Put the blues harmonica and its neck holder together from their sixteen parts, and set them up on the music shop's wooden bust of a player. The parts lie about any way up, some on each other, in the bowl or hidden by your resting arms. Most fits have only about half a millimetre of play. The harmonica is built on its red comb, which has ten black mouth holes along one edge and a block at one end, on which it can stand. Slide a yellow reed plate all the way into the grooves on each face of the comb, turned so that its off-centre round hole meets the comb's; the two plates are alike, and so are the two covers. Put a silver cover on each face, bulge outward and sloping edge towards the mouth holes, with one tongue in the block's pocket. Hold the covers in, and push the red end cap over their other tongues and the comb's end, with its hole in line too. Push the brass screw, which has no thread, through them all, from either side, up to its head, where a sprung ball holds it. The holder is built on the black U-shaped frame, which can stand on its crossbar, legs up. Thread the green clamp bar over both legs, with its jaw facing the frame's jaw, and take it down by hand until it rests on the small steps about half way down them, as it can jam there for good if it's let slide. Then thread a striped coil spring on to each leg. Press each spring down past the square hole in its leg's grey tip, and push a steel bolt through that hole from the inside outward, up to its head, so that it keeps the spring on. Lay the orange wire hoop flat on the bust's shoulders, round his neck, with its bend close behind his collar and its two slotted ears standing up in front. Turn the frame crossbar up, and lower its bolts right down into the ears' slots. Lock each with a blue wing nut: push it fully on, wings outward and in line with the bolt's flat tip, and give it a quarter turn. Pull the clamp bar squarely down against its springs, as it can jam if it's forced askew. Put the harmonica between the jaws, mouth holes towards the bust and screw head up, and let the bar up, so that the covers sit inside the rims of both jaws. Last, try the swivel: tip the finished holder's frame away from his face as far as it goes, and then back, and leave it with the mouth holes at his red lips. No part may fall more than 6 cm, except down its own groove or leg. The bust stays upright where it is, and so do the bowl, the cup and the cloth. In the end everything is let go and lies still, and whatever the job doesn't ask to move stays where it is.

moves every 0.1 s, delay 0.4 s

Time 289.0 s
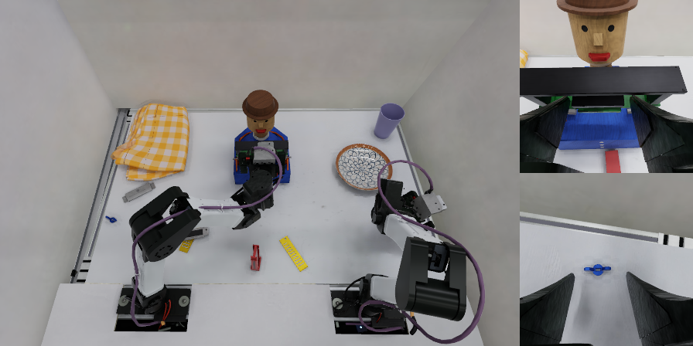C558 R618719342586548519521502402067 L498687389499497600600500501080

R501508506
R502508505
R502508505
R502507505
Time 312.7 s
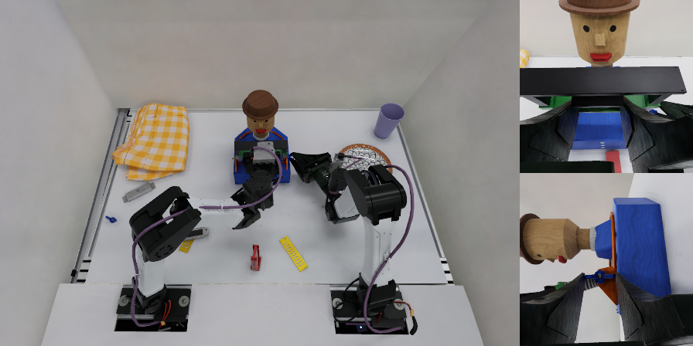C558 R525708398451497587498600502039 L498687389498497600600500502052

R501496500
R501496500
R501496500
R501496500
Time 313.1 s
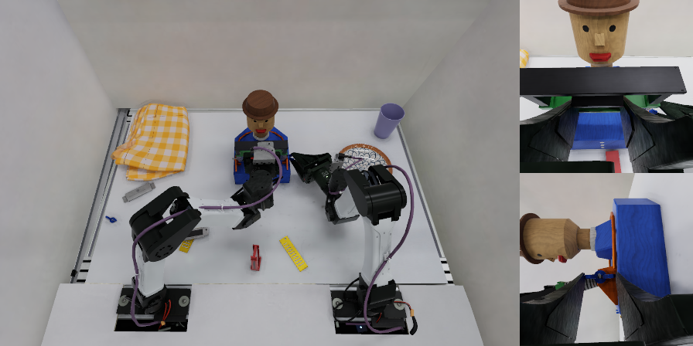C558 R525708398451497587499600503039 L498687389498497600600500502052

R501496500
R501496500
R501496500
R501496500
R501496500
R501496500
R502498500501500500529 L500500501500500500528
R504500501500501500529 L500500501500500500528
R503500501500501500528 L500500501500500500527
R504497504 L494499501500496499500
R504495505 L492498501500495498500
R504495505 L491498500500494498500
R504495505 L492497501500495499500
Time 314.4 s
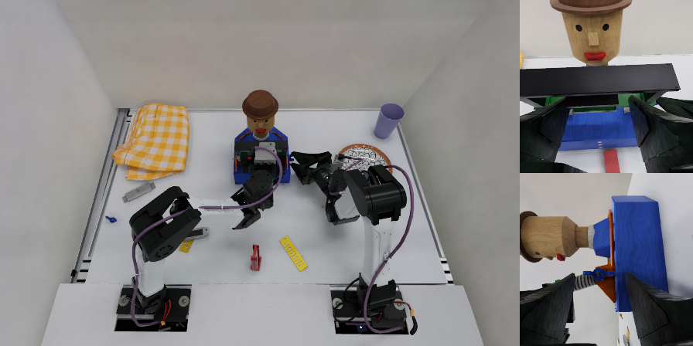C558 R525709397450498587499600502065 L500687389502498600600501498078

R504495505 L493497501501496499500
R504495505 L495497500501497499500
R503495504 L497497501
R502495504 L498496501
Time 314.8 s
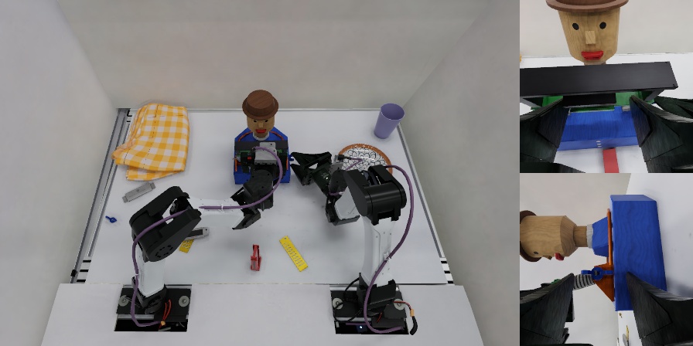C558 R525709397450498587499600502067 L500688389503498600600500497079

R501495503 L499497501
R501495503 L500497501
R501495503 L501497500
R501495503 L501497500
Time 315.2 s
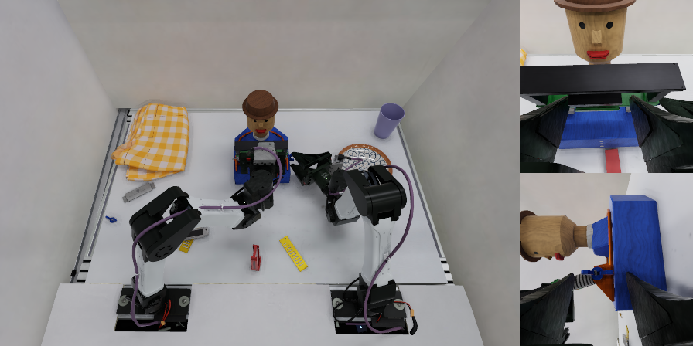C558 R525709397450498587499600502067 L498688389500498600600500500079

R501496503 L501498500
R500496503
R500496502
R500497501
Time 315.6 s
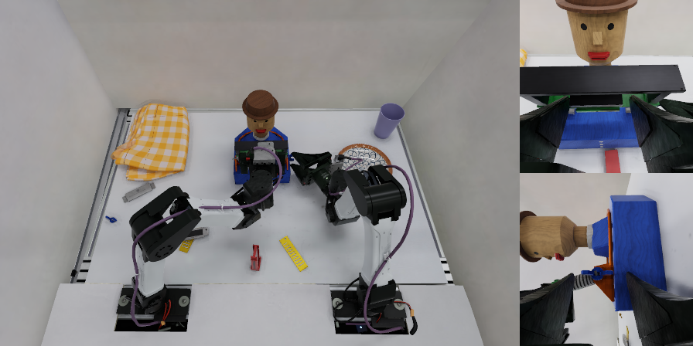C558 R525709397450498587499600502067 L498687389499498600600499501079

hold
hold
R500499500500499500509 L501500496
R500499500500499500509 L501500491
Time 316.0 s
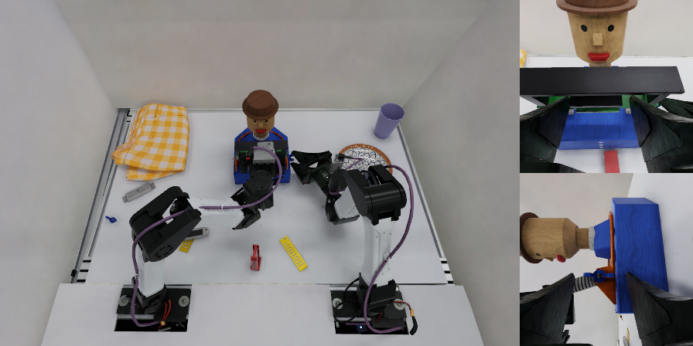C558 R525708397451497587499600502067 L498687389499497600600499501079

R500499500500499500506 L501501487
L501501483
L500499481
L499495482
L499490483
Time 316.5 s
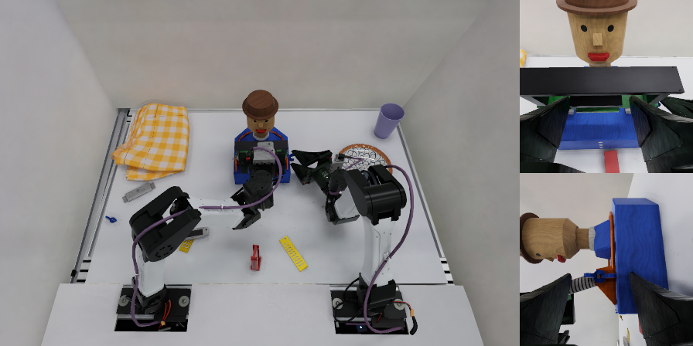C558 R525708398451497587499600503075 L498687389499497600600499501079

L500487485500498499500
L501486486
L502486487
L503486489498498500500
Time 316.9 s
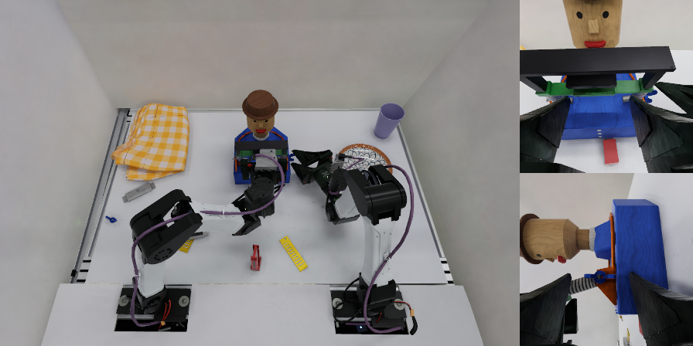C558 R526708398451497587499600503075 L499689384500498600600500500079

L503485491498497501500
L504482493498497501500
L505477495
L503476497
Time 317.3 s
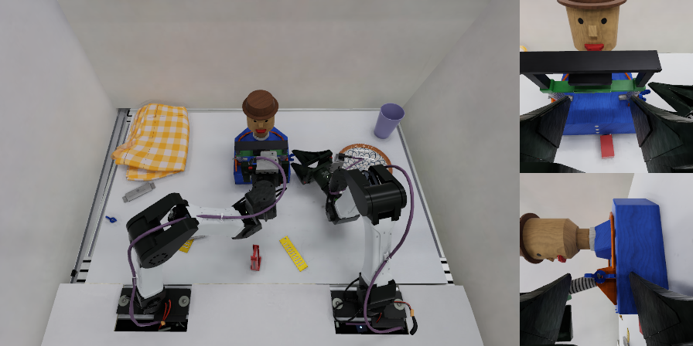C558 R525708398451497587499600503075 L500686381500498600600499500079

L502475498499498499500
R503495495 L500476500
R507490489 L499475502499498500500
R511485481 L497476502
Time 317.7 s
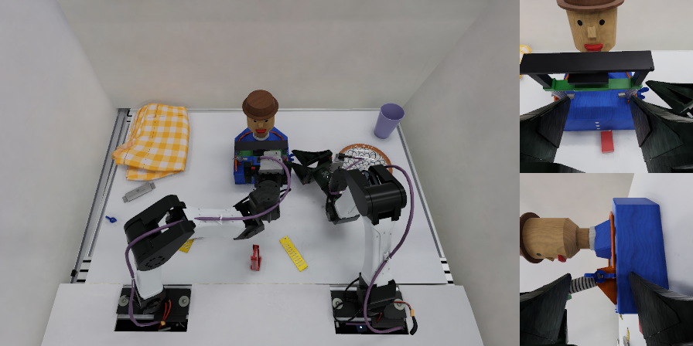C558 R525708398450497587499600503075 L501684379498499600600501502079

R515487474497501498500 L496477503
R518495487497504487500 L495477504499499500500
R521496504500509476500 L495477505
R530501519500513460500 L493476508500498500500
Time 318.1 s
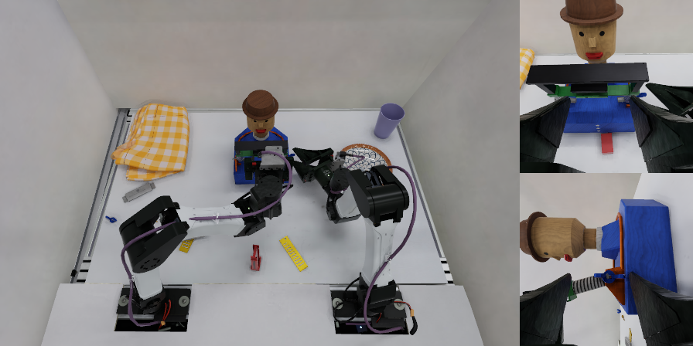C558 R526704397451494587498600506075 L502679379497500600600502503079

R538514527495517448500 L492476509500498500500
R536530520486517438500 L489475511500498501500
R533545508477516432500 L487474513499498502500
R522563487468511433500 L483472515500498503500
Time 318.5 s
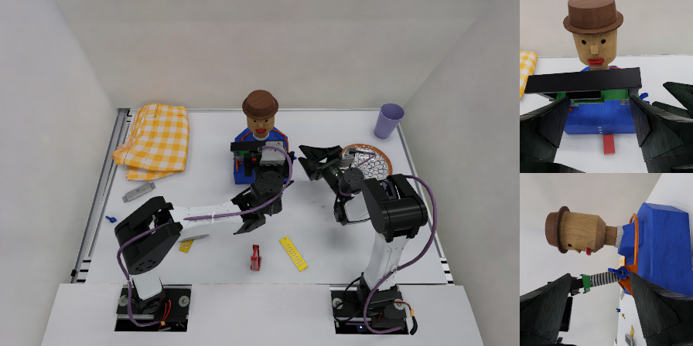C558 R531691393453489588507598516075 L501675380497501600600504503079

R515572471462508433500 L481471517500498503500
R505575452459502433500 L476471520499498505500
R501574436457498433500 L472471523498498507500
R495573424457494435500 L462471529496496510500
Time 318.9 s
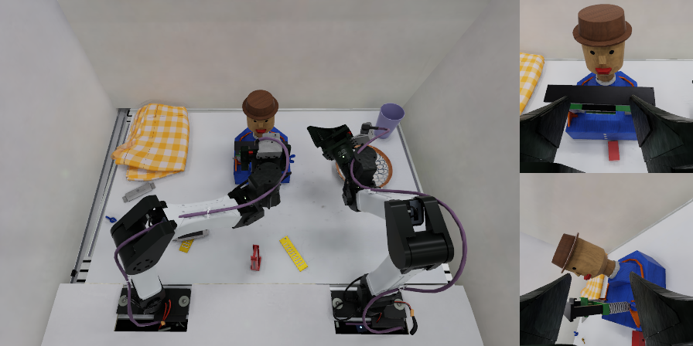C558 R540677400466494594550584523075 L498671383493501600600504507079

R492572415457490437500 L452472533494495513500
R475570419463489441500 L441482537490494518500
R462567427470489445500 L433492538486494521500
R450558443485494452500 L428506534480495523500
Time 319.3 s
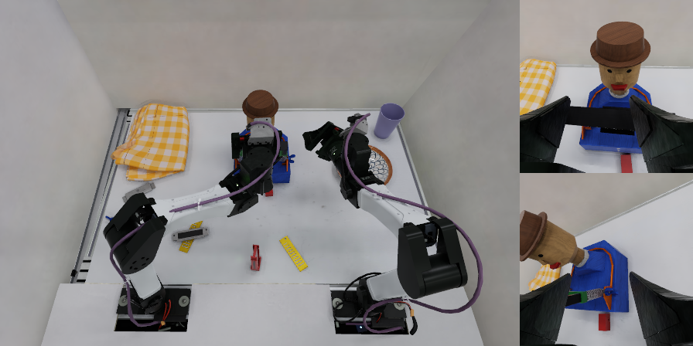C558 R538680395473521594581558510075 L490665390488501599599508512079

R448550462497499458500 L427515531476496524500
R458530484512511470500 L426525524473497522500
R464502503525519482500 L426533520470497520500
R483488521526522492500 L425543513468497517500
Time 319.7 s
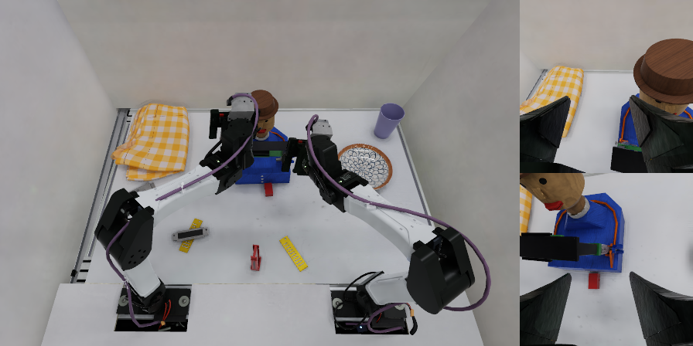C558 R519684379473545585595526516075 L471661403477506597595524521079

R496485530522522497500 L424549509466497515500
R509497524512517495500 L426557500463498513500
R513510513504512492500 L428559493461498510500
R514522504498508488500 L432562482459499507500
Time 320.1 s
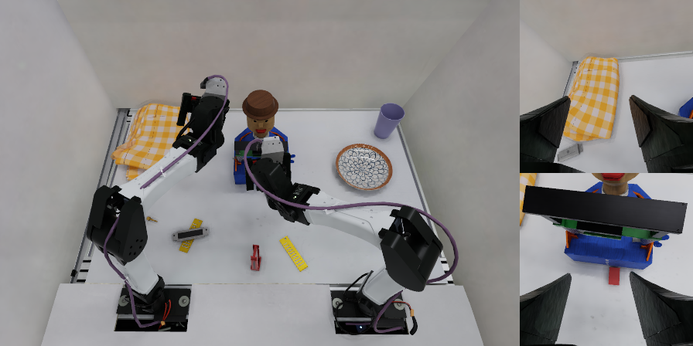C558 R497687373480537591598507519075 L445665412466521592587545521079

R513529500494506485500 L434562474458500504500
R512534498492505484500 L438562461456500501500
R512536497491504483500 L441561454455500498500
R510536496491503483500 L446558443455500494500
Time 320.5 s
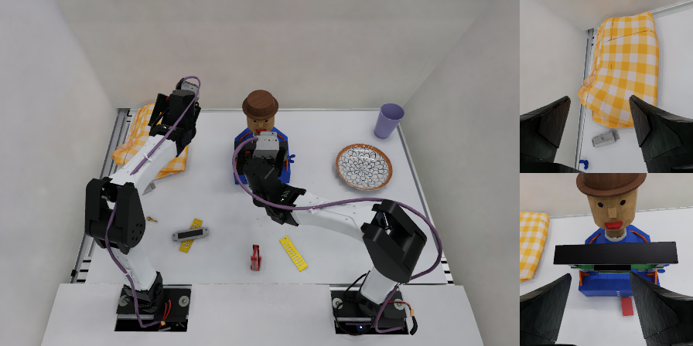C558 R494677380490516598599515508075 L419679413456544578579561511079

R509531495492502485500 L450556436455499490500
R508523495493501488500 L457551425454499486500
R507516495494500491500 L462546418454498482500
R505511496495499494500 L471539410454497477500
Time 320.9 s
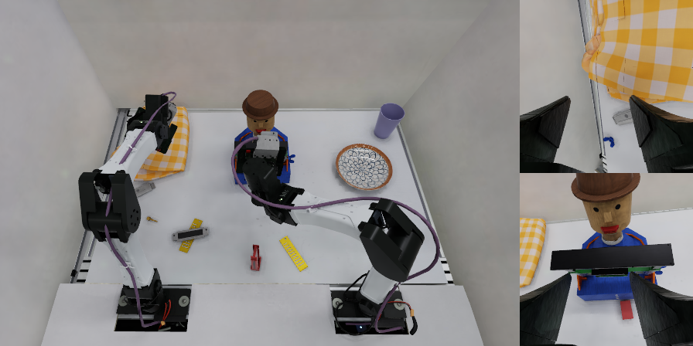C558 R495678381494516599599513504075 L397696404451569554577563490079

R504508496497499496500 L478533404455495473500
R502504497498499498500 L486524405459494469500
R500501498 L492518408463493467500
L502509435473496474500
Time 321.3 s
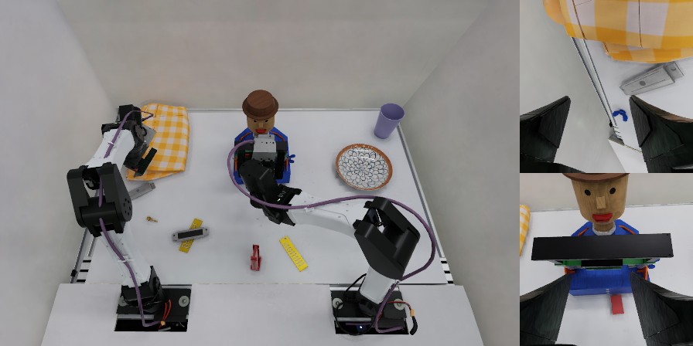C558 R497683381497520598600505502075 L380710384458589519584546472079

L509503460482499481500
R499498500 L514498481489502488500
R499497500 L514497491493503492500
R499498500 L512498492493502494500
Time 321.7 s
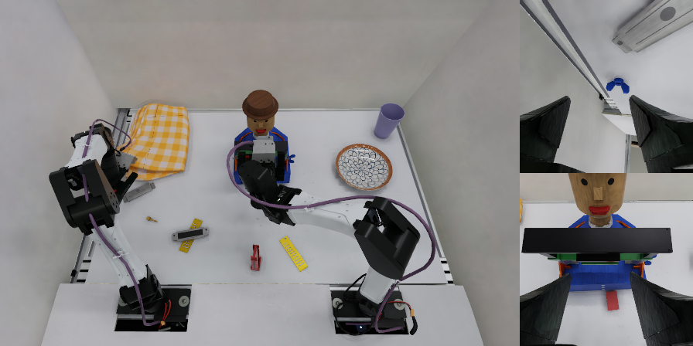C558 R498685380498523597600501502075 L370718360480597484595515471079

R499498499 L510498492493501494500
R499498499 L509498492494501495500
R499498500 L506499493495501496500
R499498500 L504499493496500498500
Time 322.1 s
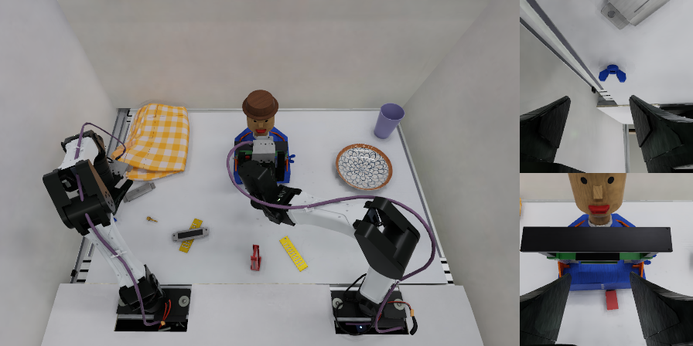C558 R498685380498523597600501502075 L370719354488597477596505471079

R500498500 L503499496
R500498500 L501500498
R500498500
hold
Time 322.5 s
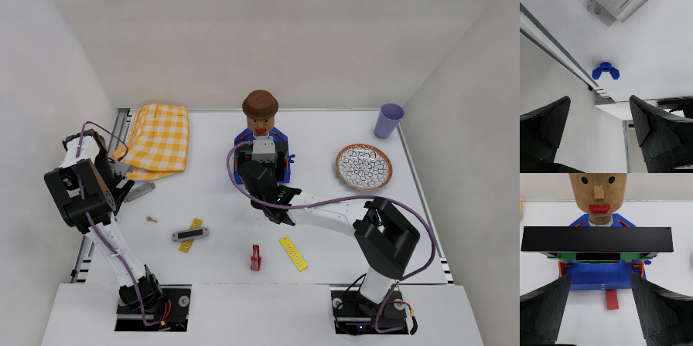C558 R498686380497524597600501503075 L371718353491596473595500470079

hold
hold
hold
R500502499
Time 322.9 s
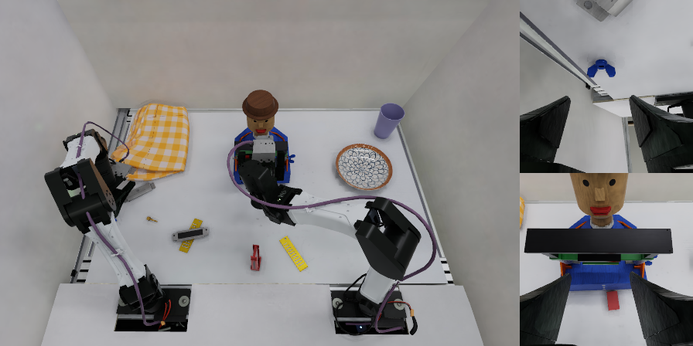C558 R498685380497523597600502503075 L372718352492595471595498470079

R501502499
R501502500
R501502500
R501502500
R501502499
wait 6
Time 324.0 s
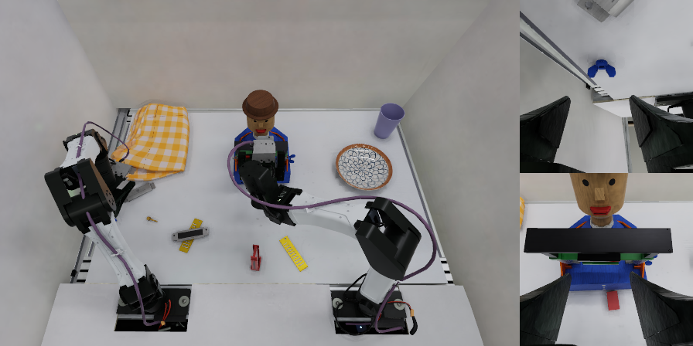C558 R498685380497523597600502503075 L372718352492595471595499470079

L502504501501501500475
L504508501501503500475
L504510500500502500482
L504511496
L503511494
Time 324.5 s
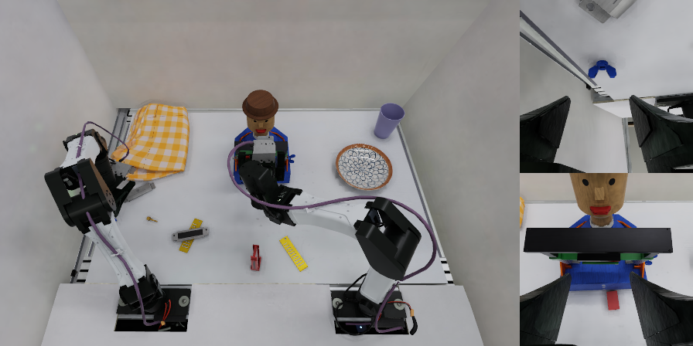C558 R498685380497523597600502503075 L372718353492596472595499470075

L503512493
L503512493
L503513493
L503513492498501498500
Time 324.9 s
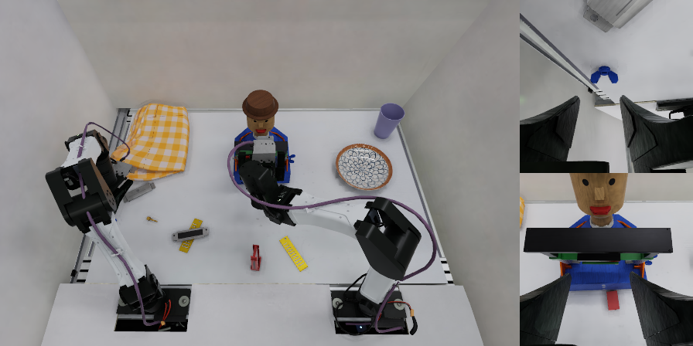C558 R498685380497523597600502503075 L372720354491596474595501469054

L503514492498501498500
L503514491497501498500
L503514492497502498500
L502514492497502498500
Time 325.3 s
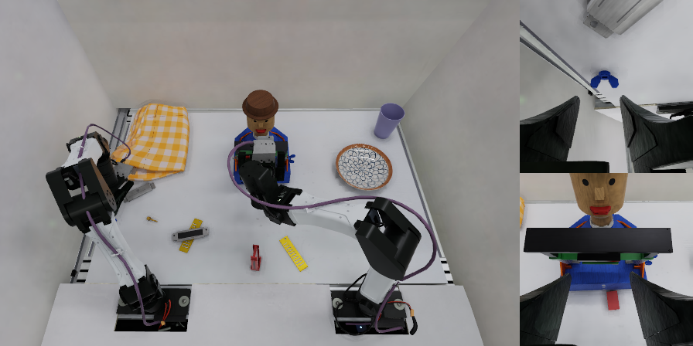C558 R498685380497523597600502503075 L372722354491596475595501469054

L503515491497502498500
L503516491497502498500
L502516491497502498500
L502513492497502498500
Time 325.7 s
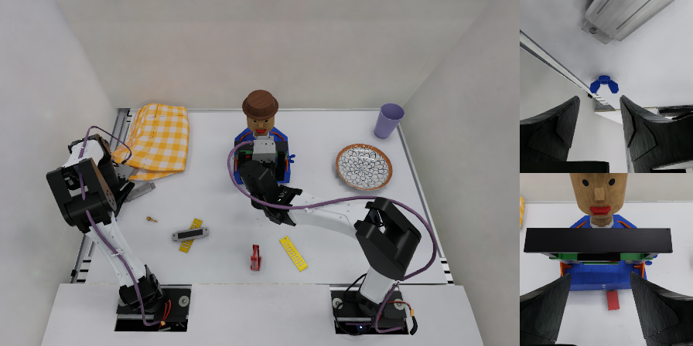C558 R498685380497523597600502503075 L372724354490596475595502469054

L502511492497502498500
L502509491496502498500
L503508491496502498500
L503508490496502498500
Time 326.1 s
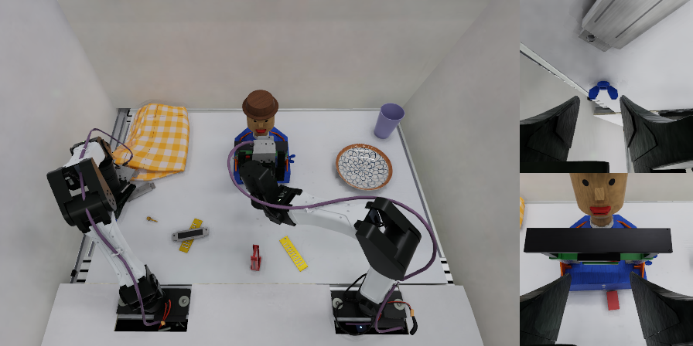C558 R498685380497523597600502503075 L372726353490596475595502469054

L503507491496502498500
L503506492497501498500
L501504495
L500501497
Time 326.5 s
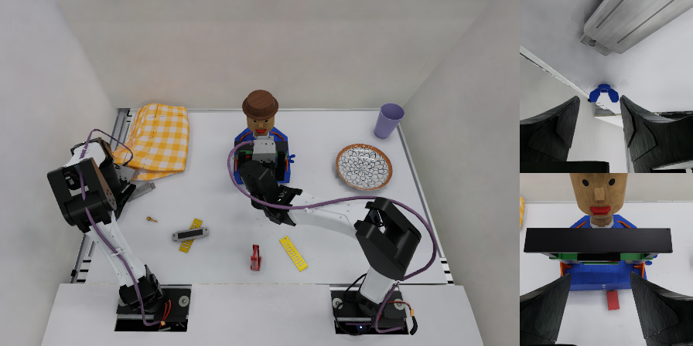C558 R498685380497523597600502503075 L372727354490596476595502469054

hold
hold
hold
L499499500500500500460
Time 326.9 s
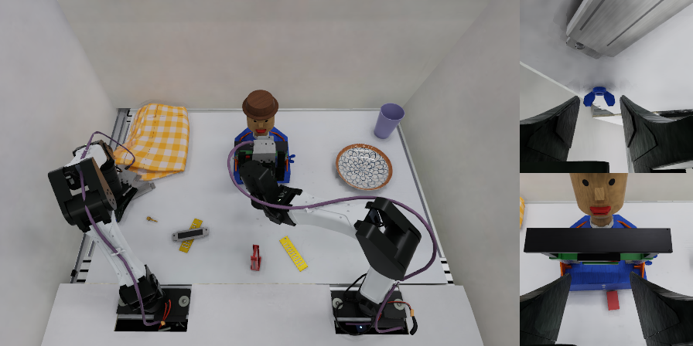C558 R498685380497523597600502503075 L373729352491596473595499468054

L500499500500500500460
L500499501500500500460
L500499501500500500462
L500499501500500500462
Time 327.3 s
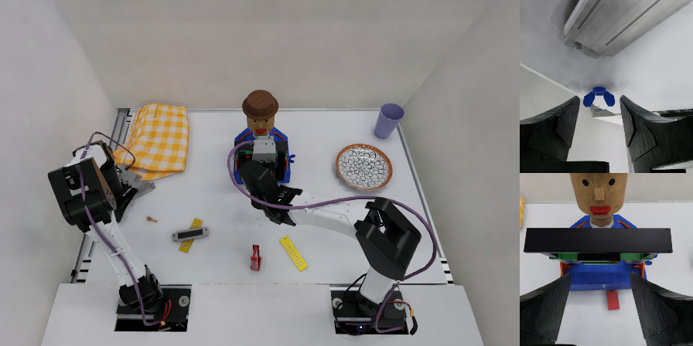C558 R498685380497523597600502503075 L373729351492596473595499468049

L500499501500500500462
hold
hold
hold
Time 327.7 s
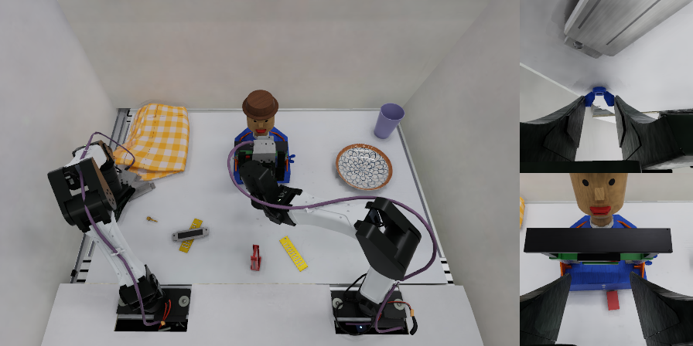C558 R498685380497523597600502503075 L373729351492596472595499468039

hold
L500488500
L500477500
L513467516506505494490
L526460533513509489490
L544460549522516481490
L560460560528521476490
L571461563531524473490
L575462564533526471490
L579465561534527470490
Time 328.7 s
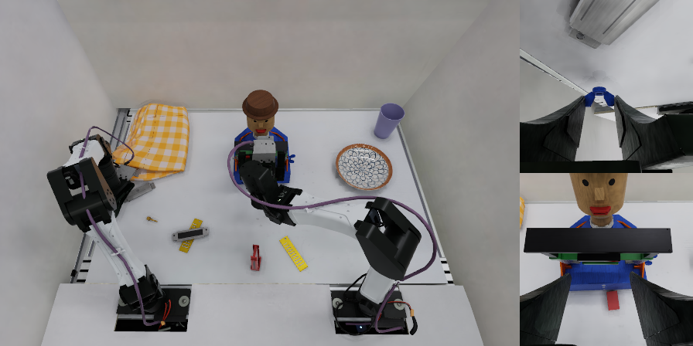C558 R498685380497523597600502503075 L375724355496597476594495465039

L581467560536528470490
L584466560539529469490
L587464560541530469490
L591465554542532468490
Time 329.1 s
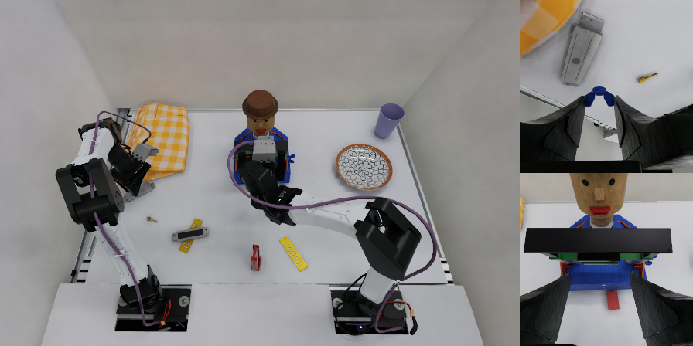C558 R498685380497523597600502503075 L393717371518598497581484443039

L594466548543533467490
L598470537543535465490
L600470531545537463490
L596470520545536462490
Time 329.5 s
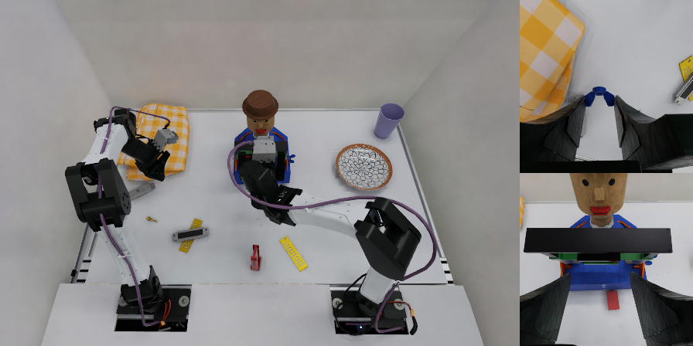C558 R498685380497523597600502503075 L416713385546588514558482420039

L591469512545535462490
L576474506537528469490
L563477505530521476490
L542479505522513483490
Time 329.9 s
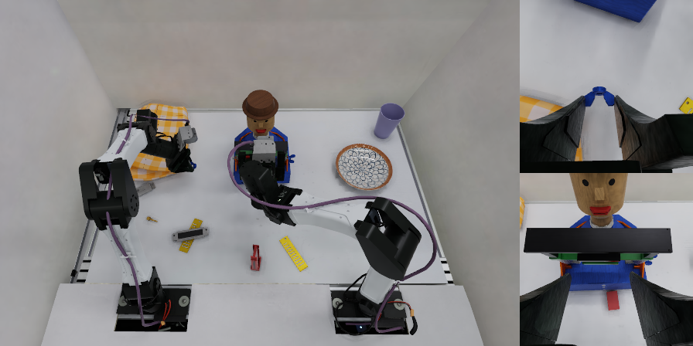C558 R498685380497523597600502503075 L442712393575564518527496404039

L525482504515508488490
L513483503509505491490
L508484501506503493490
L507487499503503494490
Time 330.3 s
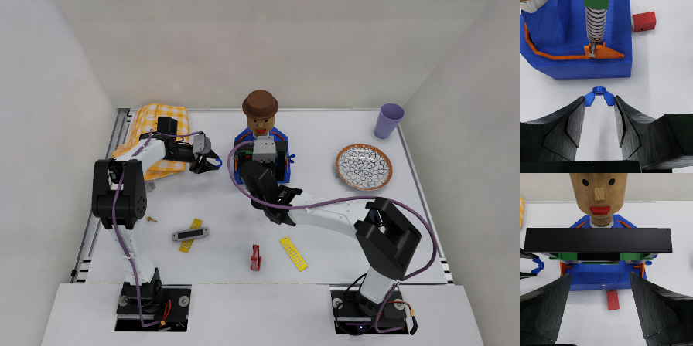C558 R498685380497523597600502503075 L463710394592538511504519402039

L507488498503503494490
L506489497502502495490
L504492497501502496490
L502494498
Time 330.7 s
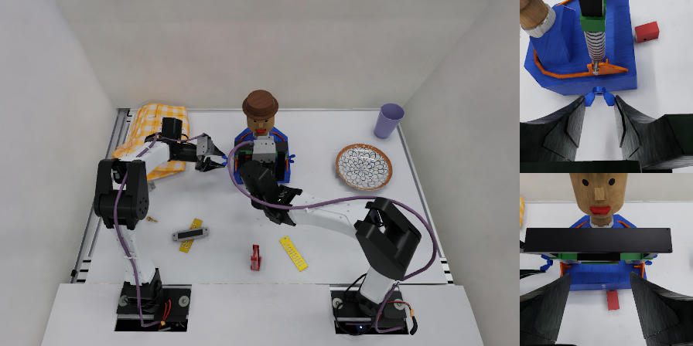C558 R498685380497523597600502503075 L467709395594533511502527404039

L501494499
L500495500
L500496501
L499496501
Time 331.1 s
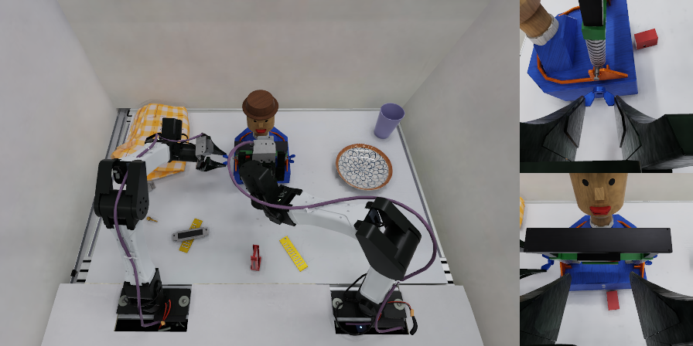C558 R498685380497523597600502503075 L468707395595529509501528404039

L500496501
L499496501
L500497501
hold
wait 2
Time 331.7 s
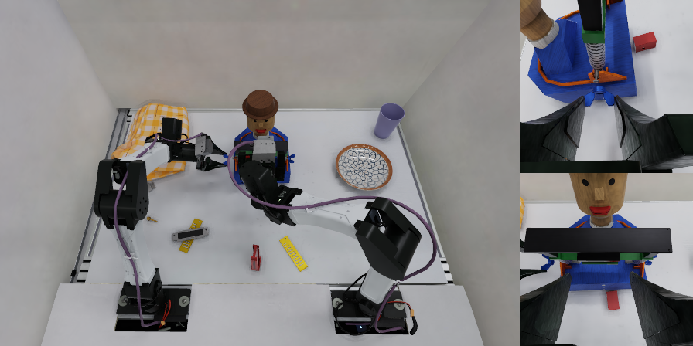C558 R498685380497523597600502503075 L468706395596528509501528404039

hold
L501501502
L502501503
L503501503
L505501504
L506501505
L507501506
L506501506
